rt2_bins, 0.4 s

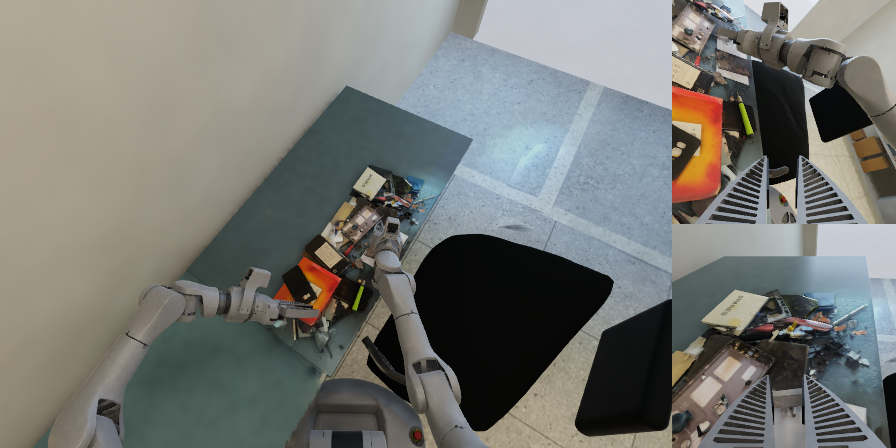R 785 -141 23, 79 -10 -61, -19 -98 -9, 33. L 425 99 185, 10 -83 -55, -53 -52 67, 31. Camera 73 11 1279, 50 2 -87, 1 -100 -1

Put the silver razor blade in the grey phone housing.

0 127 128 131 128 128 128 188 128 128 128 128 128 128 188
